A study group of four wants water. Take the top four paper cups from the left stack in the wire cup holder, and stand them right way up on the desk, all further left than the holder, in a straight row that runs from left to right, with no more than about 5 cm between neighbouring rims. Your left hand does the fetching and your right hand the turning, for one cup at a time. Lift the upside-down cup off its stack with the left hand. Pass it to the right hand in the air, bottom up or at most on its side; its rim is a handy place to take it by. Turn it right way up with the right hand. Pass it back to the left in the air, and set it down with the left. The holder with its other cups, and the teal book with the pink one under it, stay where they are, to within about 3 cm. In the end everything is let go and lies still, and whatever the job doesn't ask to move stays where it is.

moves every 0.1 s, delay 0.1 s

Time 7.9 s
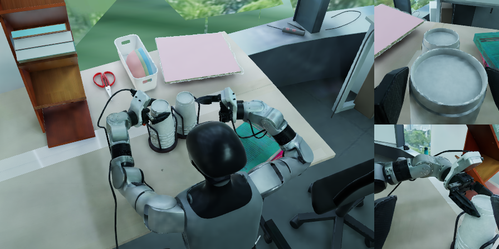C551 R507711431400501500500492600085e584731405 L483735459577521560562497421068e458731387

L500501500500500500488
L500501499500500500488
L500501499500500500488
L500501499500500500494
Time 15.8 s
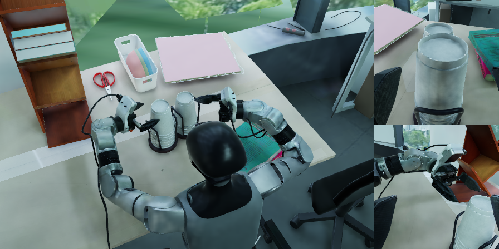C551 R507711431400501501501492600085e583731405 L473732451578520559561497421084e452731381

L502499501
L502499501
L501499501
L501498501
L501498500
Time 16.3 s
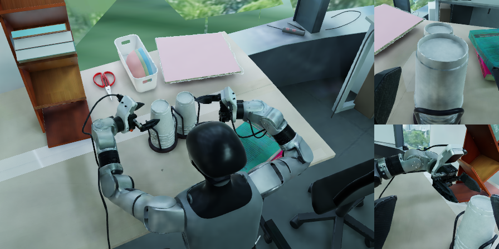C551 R507711431400501501501492600085e583731405 L473733451578520559561497421084e452731381

L508500507
L513502513
L515504515
L511505513
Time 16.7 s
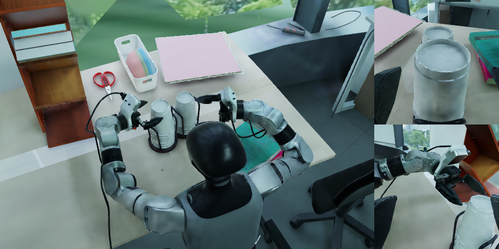C551 R507711431400501501501492600085e583731405 L477733454579519559560497420084e454731383

L509504510
L507503508
L506503507
L506502507
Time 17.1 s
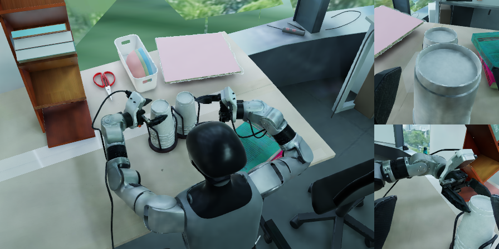C551 R507711431400501501501492600085e583731405 L480734457578519559561497421084e457730386

L507501507
L507501507
L505501505
L503501503
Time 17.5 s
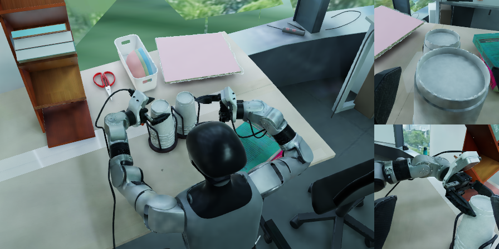C551 R507711431400501501501492600085e583731405 L482735459578519559561497421084e458730387

hold
L502499500
L502499500
L502499500
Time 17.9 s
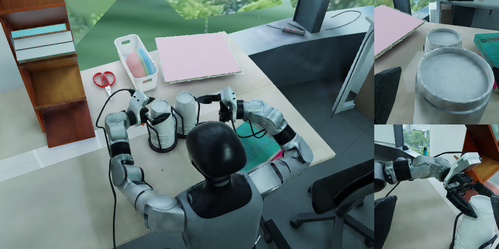C551 R507711431400501501501492600085e583731405 L482735460578519560561497421084e458730388

hold
hold
hold
hold
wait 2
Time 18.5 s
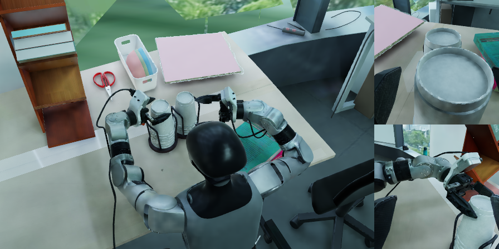C551 R507711431400501501501492600085e583731405 L482735460578520559561497421084e458730388

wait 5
L500502500
L501504499
L501504499
L501503499
L499503499
L499504499
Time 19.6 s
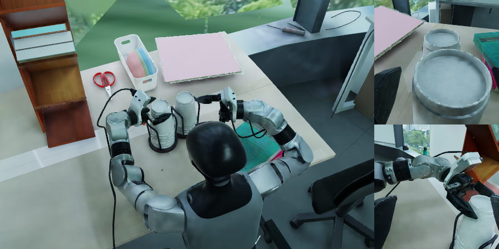C551 R507711431400501501501492600085e583731405 L483735459578520559561498420084e458730388

L499504499
L499504499
L499504499
L499504500
L499504500
L498504500
L499503500
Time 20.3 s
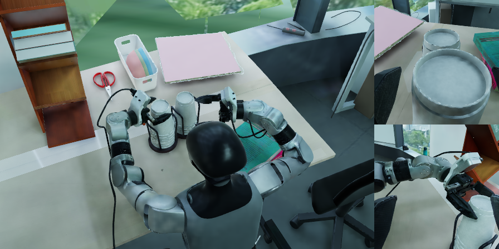C551 R507711431400501501501492600085e583731405 L483735459578520559561498420084e458730387

L499503500
L500503499
L500503499
L500502499
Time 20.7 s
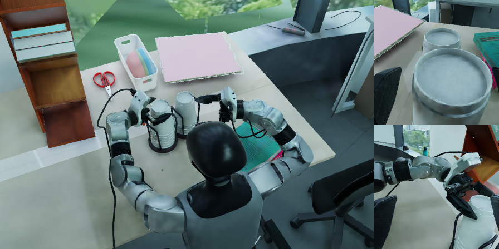C551 R507711431400501501501492600085e583731405 L483735459578520559560499420084e458730387

L499503500
L498503500
L498505500
L499506500
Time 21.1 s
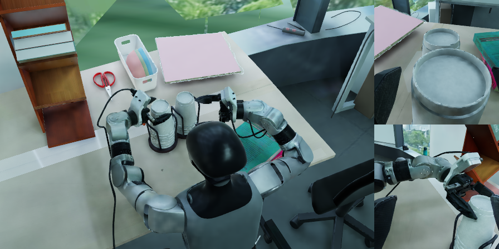C551 R507711431400501501501492600085e583731405 L482735459578520559561498421084e458730387

L499505500
L500505499
L500505499
L500504499
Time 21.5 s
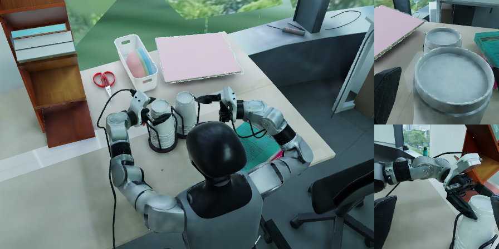C551 R507711431400501501501492600085e583731405 L482736459578520559561499421084e459730387

L500504499
L500504499
L500504499
L500504499
L499504500
L499504499
L499504500
L500503500
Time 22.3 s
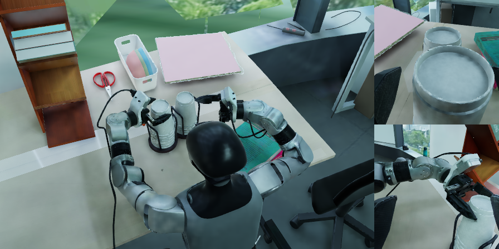C551 R507711431400501501501492600085e583731405 L482736459578520559561498421084e459730387

L500503500
L500503499
L500503499
L500503499499500500492
L500503499499499500492
L500503499499499500484
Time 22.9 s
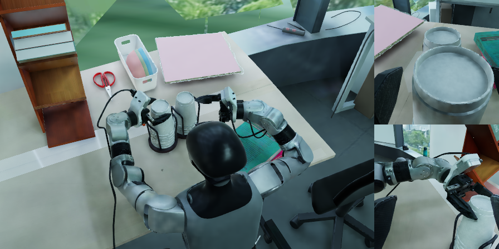C551 R507711431400501501501492600085e583731405 L483736459578520559561498421077e459730387

L499503500499499500484
L498503500499500500484
L498504500499500500484
L498503500499500499484
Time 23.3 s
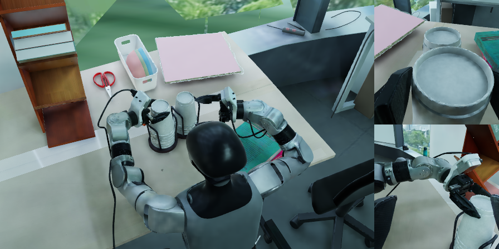C551 R507711431400501501501492600085e583731405 L482736460577520560561499421062e458730387

L499503500499499499492
L499503500499499500492
L500503499499500500492
L499504499
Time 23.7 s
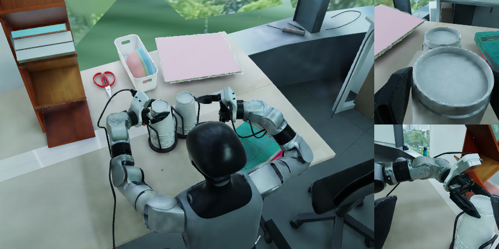C551 R507711431400501501501492600085e583731405 L483736460578520559561499421062e458730387

L499504499
L498503499
L498503500
L498503500
L498503500
L499503500
L499503500
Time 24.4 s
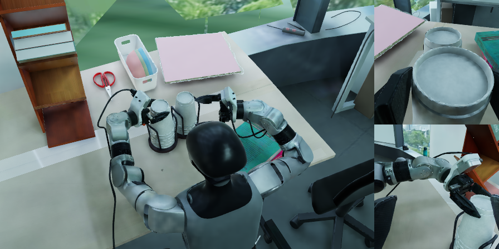C551 R507711431400501501501492600085e583731405 L482736460578520560561499421062e458730387

L499503499
L499503499
L499503499
L499503499
L499503499
L499493499
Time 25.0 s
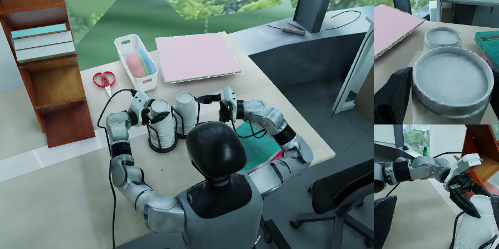C551 R507711431400501501501492600085e583731405 L483736460578521560561499421062e458729387

L498482499
L498465500
L500452500
L500446499
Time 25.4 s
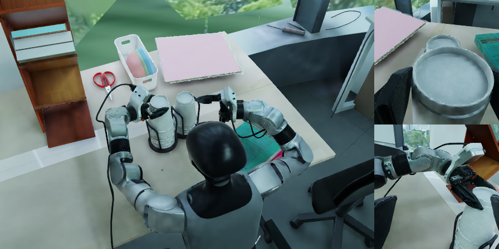C551 R507711431400501501501492600085e583731405 L482726460576523560562500421062e458724388

L500445498499500497490
L499454498498500497490
L497464499498499497490
L497483500498499497490
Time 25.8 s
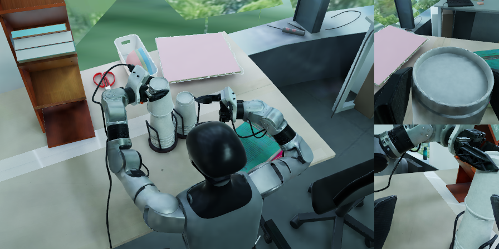C551 R507711431400501501501492600085e583731405 L483707460577521560562501421062e458714390

L497496500498499498490
L497503500
L498502500
L498502500
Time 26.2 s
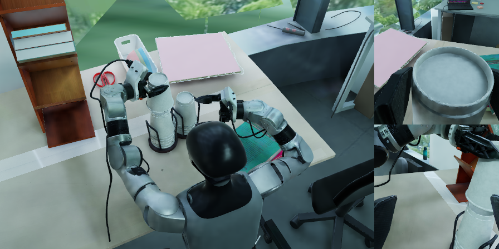C551 R507711431400501501501492600085e583731405 L482705460577521560562499422062e459711391

L498502500
hold
hold
hold
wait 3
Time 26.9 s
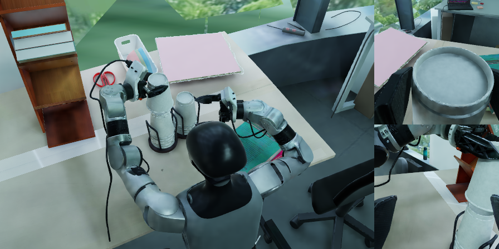C551 R507711431400501501501492600085e583731406 L482706460577521560562498422062e458712390

hold
R497500501 L508500487501504500490
R494500503 L516500474502508500490
R493501503 L520496470503510500490
R492502504 L524492467504511500490
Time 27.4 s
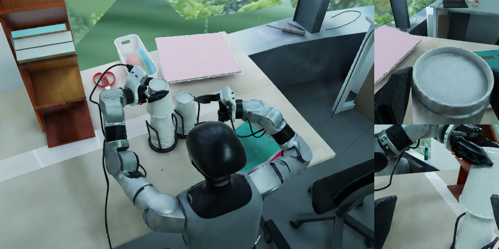C551 R506711431400500499499492600085e582731407 L485707453580522555557499418062e455716388

R492502505 L524493465504511500490
R492501504 L521495467504510499490
R492502504 L522494467504510499490
R492502504 L521495467504510499490
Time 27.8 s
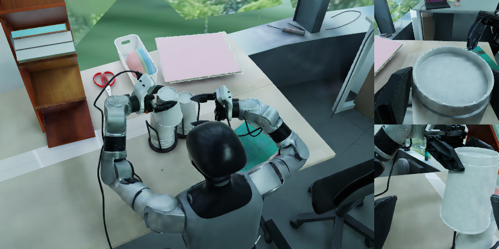C551 R504711432400500500500492600085e581731408 L492707443586520546547502412062e452721385

R492501504 L519496468504509499490
R487501501 L513496478503507499490
R482501498 L507496487502504499490
R481502496 L503497493
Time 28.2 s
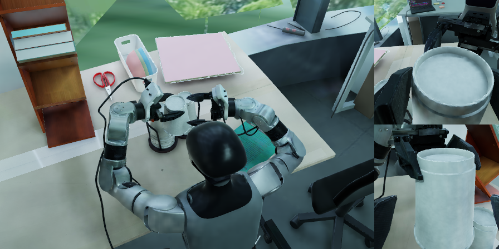C551 R500710433400500500500493600085e578731410 L497706434590519539539506408062e451724383

R483503495 L501498495
R486502496 L501499496
R488501497 L500499497
R490501497 L500499497500501499490
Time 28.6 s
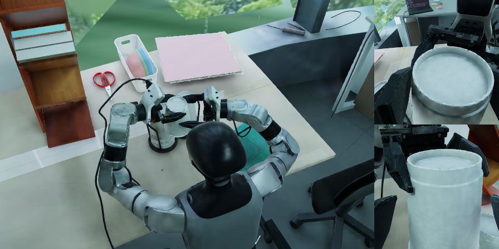C551 R495711432400501500500493600085e575732413 L498706433590519539538506408062e451724382

R491501497 L500499498
R490501497 L500499498
R491500497 L500499498
R494500498
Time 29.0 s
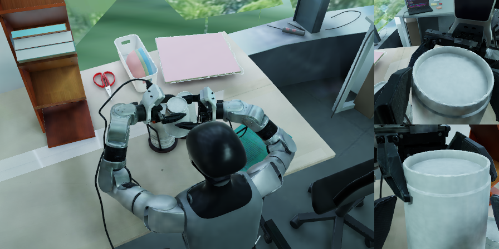C551 R492711431400501500500493600085e573732414 L498705432590519538538507408062e451724382

R497500499
R498499499
R498499499
R498499499
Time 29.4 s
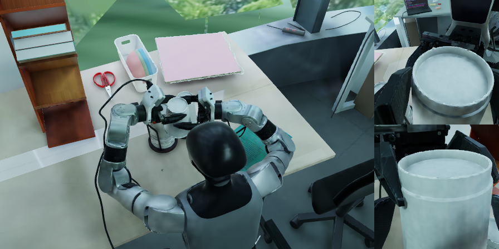C551 R492711431400501500500493600085e572732414 L498705432591518538537506407062e451725382

R498499499
R498499499
R498499499
hold
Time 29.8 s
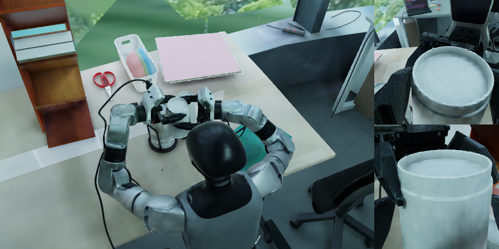C551 R491711431400501500500493600085e572732414 L498705432591518538537506407062e450725382

hold
R501497499
R502494499499500501500
R502495500
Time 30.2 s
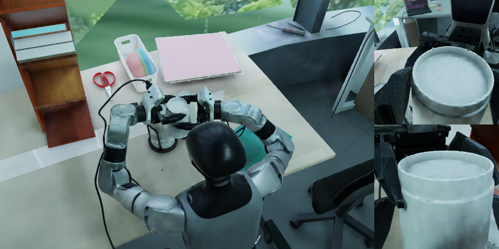C551 R491711431400501500500492600085e572732414 L498705432591518538537506407062e450725382

R502495500
R501497500
R501498500
R501498500
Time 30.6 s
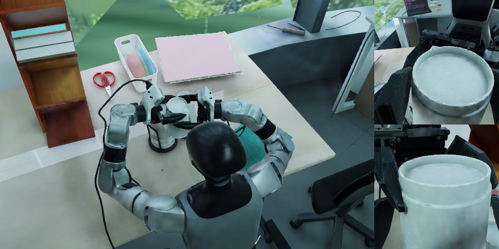C551 R491710431400501501500492600085e572732414 L498705432591518538537506407062e450725382

R501499500
R501498500
R501499500
R501499500
R501498500
R501498500
R501499500
hold
R501499500499500500494
R501499500499500500494
R501499500499500500488
R501498500500499501488
